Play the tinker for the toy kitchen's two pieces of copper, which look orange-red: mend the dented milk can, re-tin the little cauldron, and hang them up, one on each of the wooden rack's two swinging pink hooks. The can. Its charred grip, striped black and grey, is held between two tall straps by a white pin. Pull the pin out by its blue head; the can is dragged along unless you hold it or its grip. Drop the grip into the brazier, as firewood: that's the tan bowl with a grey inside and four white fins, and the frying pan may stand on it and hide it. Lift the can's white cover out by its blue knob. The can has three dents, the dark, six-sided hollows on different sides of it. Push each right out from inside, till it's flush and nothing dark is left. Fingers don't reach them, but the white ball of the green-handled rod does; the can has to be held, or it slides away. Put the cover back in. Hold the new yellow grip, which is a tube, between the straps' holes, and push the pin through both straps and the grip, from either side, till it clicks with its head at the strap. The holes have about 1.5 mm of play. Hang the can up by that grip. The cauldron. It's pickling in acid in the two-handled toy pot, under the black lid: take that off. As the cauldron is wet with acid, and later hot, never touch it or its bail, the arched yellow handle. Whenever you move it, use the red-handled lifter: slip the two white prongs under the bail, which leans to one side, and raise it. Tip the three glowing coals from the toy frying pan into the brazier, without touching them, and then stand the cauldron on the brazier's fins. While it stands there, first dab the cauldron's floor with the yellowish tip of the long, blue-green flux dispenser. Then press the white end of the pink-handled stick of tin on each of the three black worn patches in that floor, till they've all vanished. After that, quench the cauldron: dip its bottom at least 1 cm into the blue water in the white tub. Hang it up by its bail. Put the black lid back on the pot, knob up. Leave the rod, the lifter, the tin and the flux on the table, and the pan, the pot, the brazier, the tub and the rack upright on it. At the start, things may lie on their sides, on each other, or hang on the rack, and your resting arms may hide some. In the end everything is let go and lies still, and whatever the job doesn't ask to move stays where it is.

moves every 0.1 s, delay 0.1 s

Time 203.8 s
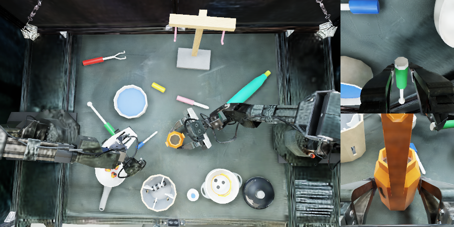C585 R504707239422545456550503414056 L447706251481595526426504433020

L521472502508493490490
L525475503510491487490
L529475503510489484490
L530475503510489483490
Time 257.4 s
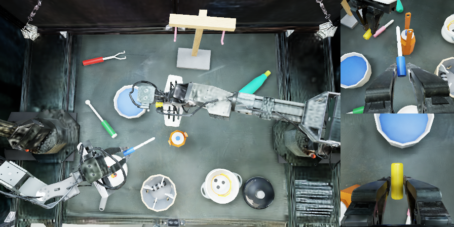C585 R494688267464593498501498400017 L469665238570560539548501413013

R506480469499486503490 L504495497
R507481468499486503490 L505495496
R510480464499483504490 L505496496
R507483471499487503490 L505495496
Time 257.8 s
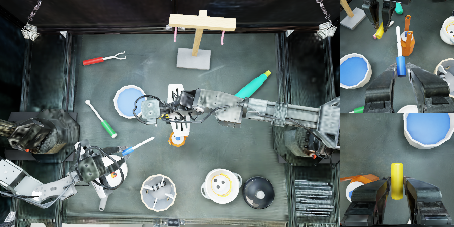C585 R498683258463592490520498402017 L469664238570560539548500412013

R508483471499488503490 L504497497
R509485472499487503490 L503499498
R509484472499487504490 L502499499
R506489478499491503490
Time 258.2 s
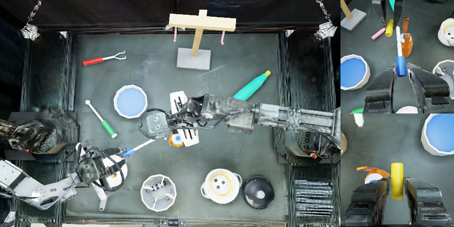C585 R502678250462591484535498406017 L470663238571560538548499412013

R505490481499493502490
R505491482499493502490
R505491482499492502490
R505493483499493502490
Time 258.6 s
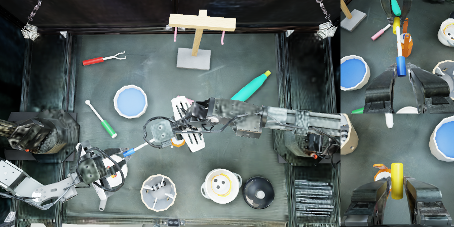C585 R505676246461590481543499410017 L470663238571559538548499412013

R504493484499494502490
R504492485500495502490
R504492485500495502490
R504494485499494502490
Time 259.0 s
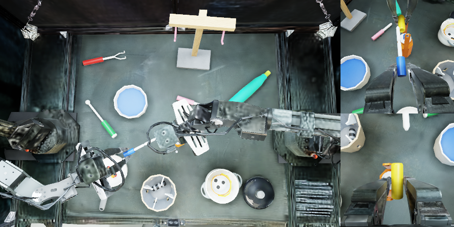C585 R506674244461589479548500412017 L470663238571559538548499412013

R503495488499495501490
R502496490
R501497491
R500497492
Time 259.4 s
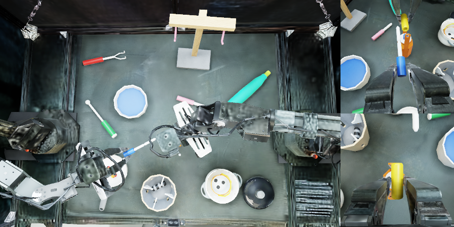C585 R507673243461589477551500414017 L470663238571559538548499412013

R499497492
R500496492
R500497494
R500497497
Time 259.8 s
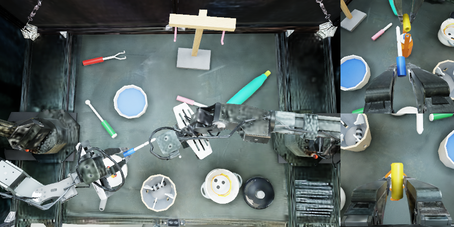C585 R507673241461589476551500414017 L470663238571559538548499412013

hold
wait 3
R500502500
R501504500500501501490
R503506501
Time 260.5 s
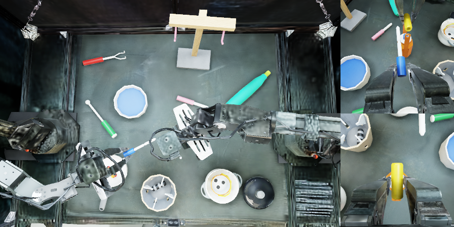C585 R507673241461589476552500414017 L470663238571559538548499412013

R504508501
R504509501 L501509496
R503509502 L504517494
R503509502500501498490 L504527490500501501490
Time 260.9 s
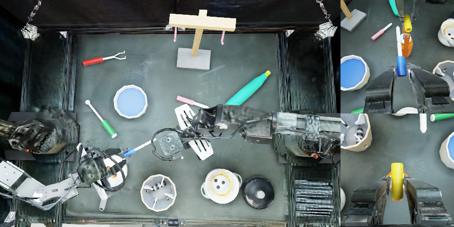C585 R508674241460588476552500414017 L470664237571559538548499413013

R502509502 L504532489
R502507503 L502523491501503501490
R502508502501501497490 L502520492501503501490
R502509501501501496490 L501520492
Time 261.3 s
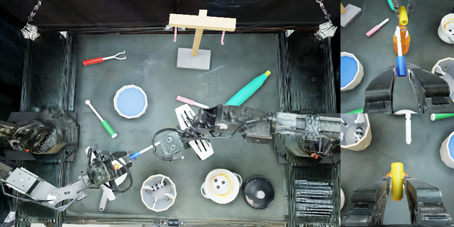C585 R508675241460589476552501414017 L473672235571559538548499412013

R502509501501501496490 L500522492
R500508501501500497490 L499514494
R499508501501500497490 L501512497
R498507502501501497490 L502511498
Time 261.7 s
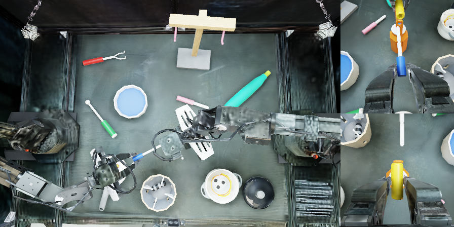C585 R509676241462590478552500414017 L474677233571560538547499412013

R499507501501501497490 L501510498
R498507501501501496490 L502507501
R498507502501501496490 L504505503
R498506501501500497490 L503503504
